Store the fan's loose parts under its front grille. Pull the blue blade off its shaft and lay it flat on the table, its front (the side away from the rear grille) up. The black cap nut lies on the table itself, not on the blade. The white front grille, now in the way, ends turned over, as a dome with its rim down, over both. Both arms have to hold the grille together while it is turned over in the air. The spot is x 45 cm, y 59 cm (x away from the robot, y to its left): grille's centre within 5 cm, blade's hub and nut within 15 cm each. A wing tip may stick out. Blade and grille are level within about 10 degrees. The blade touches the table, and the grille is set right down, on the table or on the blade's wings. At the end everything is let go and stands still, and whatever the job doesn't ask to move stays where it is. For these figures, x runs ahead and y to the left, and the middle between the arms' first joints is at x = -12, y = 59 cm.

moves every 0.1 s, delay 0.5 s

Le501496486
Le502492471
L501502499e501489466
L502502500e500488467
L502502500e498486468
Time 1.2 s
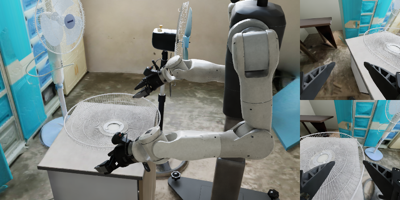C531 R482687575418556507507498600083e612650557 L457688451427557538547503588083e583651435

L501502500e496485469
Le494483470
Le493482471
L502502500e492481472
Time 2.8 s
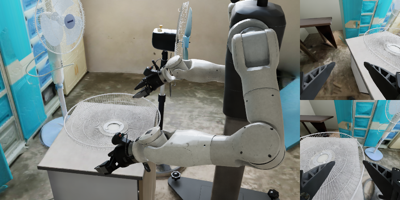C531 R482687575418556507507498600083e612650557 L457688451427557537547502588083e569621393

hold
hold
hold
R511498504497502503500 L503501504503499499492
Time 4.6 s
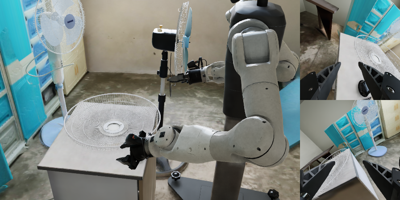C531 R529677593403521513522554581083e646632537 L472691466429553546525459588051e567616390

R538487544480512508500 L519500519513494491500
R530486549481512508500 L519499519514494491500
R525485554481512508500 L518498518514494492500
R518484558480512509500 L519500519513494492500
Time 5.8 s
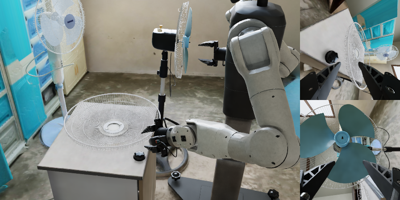C531 R572659652414508550505600493083e648631548 L496692490434549557479415549051e581627396

R500497517496501502500 L505504507503498497500
R500500508 L503501503
R500500502 L502501501
hold
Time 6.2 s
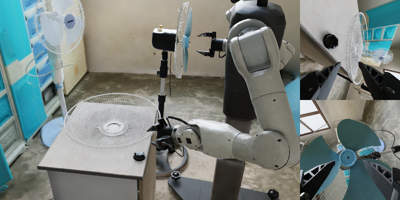C531 R573653672417511555494596471083e647630563 L501695498436547560467412534051e585631401

hold
hold
R496503499501500499500
R492506498
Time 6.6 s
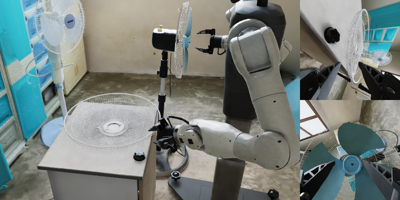C531 R572652678418512555492594466083e646629569 L503696500436547560464412530051e587633403

R489506497502499500500 L495503503
R488505497 L490506505
R487503499 L483511510
R486501501 L479515515
R483499502 L478516518500500500494
R481499502 L478516518500500500494
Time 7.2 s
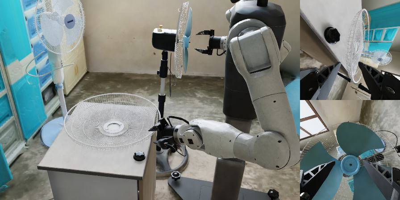C531 R571654677418513555493594468083e646630569 L503696500436547560464412530051e586634404

R482499501 L482514515499501500495
R485499501 L486511512
R489499501 L493504507502500503490
R491499501 L497497503505500506491
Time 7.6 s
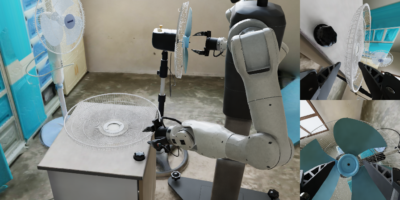C531 R566655677418512555493595468083e643631570 L495701505436547560464412530050e583639410

R494500500501500499492 L500497501506500507489
R495500500501500499492 L499495502506500508492
R497499500500499500460 L499498501503500504469
R498499500500499500460 L500500501501500501472
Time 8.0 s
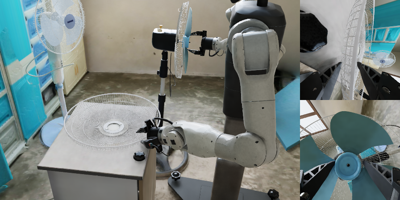C531 R560655678418512555492595468083e641633571 L488705511435546561465411529042e578644417

R499499500500500500460 L500499501501500500476
R500499500500500500460 L500499501501501500476
R500499500500500500460 L500498501500501500476
hold
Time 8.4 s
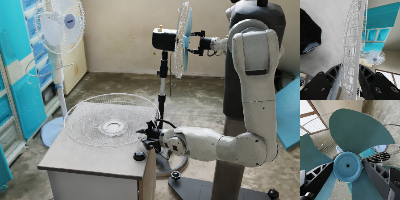C531 R558655678418513555493595469074e640633572 L488704512431534564474406522027e579645418

hold
hold
hold
R503499499 L499496500
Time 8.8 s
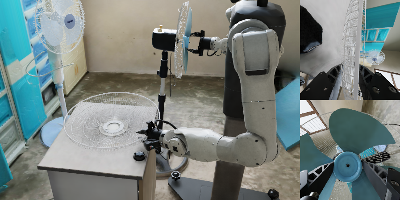C531 R557655678417513555494595468071e640633572 L488704512431534564474406522025e579645418

R506499499 L499493500501500501490
R512499498 L499486500
R517499498 L498479500
R523500497 L496471500502499503490
R527500497 L496468500503500504490
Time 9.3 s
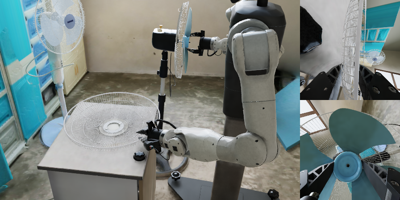C531 R558655678418513555494595468071e641633572 L488704512432534564474406522025e579645418

R527499497 L497468500503500503490
R525499498 L498470500503500503490
R520499499 L498475501503500503490
R516500499 L497481501
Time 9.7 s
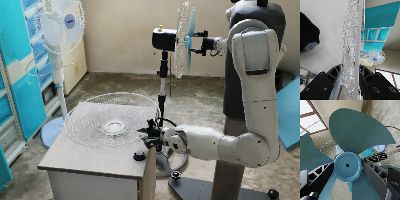C531 R563655677417513555494595468071e643631570 L489700511432535564473406523026e580643416

R508499500 L497488501
R503499501 L497492501
R500498501 L497494501
R500498501 L497494500
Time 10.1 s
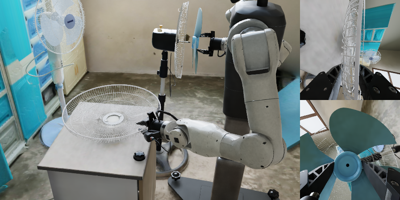C531 R573655676417513555494595468071e646629568 L488690511431531565476405520026e581641413

R500498501 L498494500
L498494501
L498494501
L497494501
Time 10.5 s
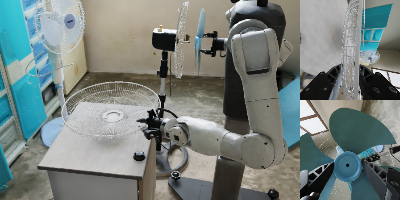C531 R576656675417513555494595468071e647629567 L488688511431531565476405520026e581641412

L497493501
L497493501
L497494501
L497494501
L497494501
R504508490499499496490 L495492495501499502490
R508515480499498493490 L493490489501498502490
R514527467498498488490 L491488480501496501490
R516533459496497486490 L491487475501495501490
R519538451495496484490 L488485468500494501490
R520540447496495482490 L487484464501494501490
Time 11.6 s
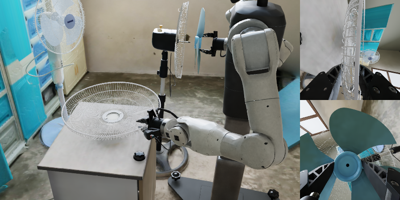C531 R576655675417513555494595468071e648628566 L488687510431531565476405520026e581640411

R520541445496494483490 L484483458501494502490
R520538446496493484490 L484483455500493502490
R519538444496492484490e511479475 L484483454500493501490
R519537443496491484490 L484483454501493501490
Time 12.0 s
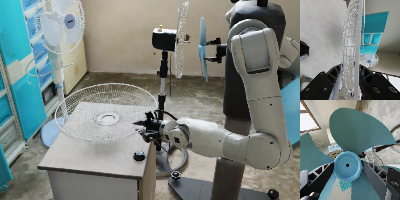C531 R582667661419529551512593465071e653625556 L485684501427531561475405518026e582637407

R517537440496490484490 L483485454500492502490
R515536439496489485490 L483486453500492502490
R506534438496486487490 L484488452500493501490
R501531437497484488490 L483490451500493501490
